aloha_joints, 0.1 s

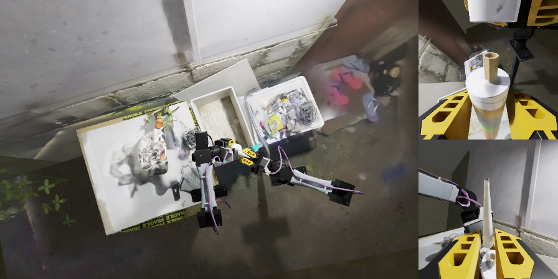R joints 59 56 18 58 7 -5, 183 42 331, 58 74 34, 78 -63 4, 17. L joints -5 76 61 -67 60 97, 218 67 232, -1 -87 -50, -96 15 -23, 46. Camera 227 183 1367, 5 -1 -100, -20 -98 0
[-0.090, 1.335, 1.071, -1.177, 1.042, 1.695, 0.50, 1.038, 0.977, 0.322, 1.004, 0.125, -0.086, 0.18]

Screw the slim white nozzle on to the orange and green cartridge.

[-0.090, 1.333, 1.070, -1.173, 1.062, 1.694, 0.00, 1.038, 0.977, 0.322, 1.004, 0.125, -0.086, 0.00]
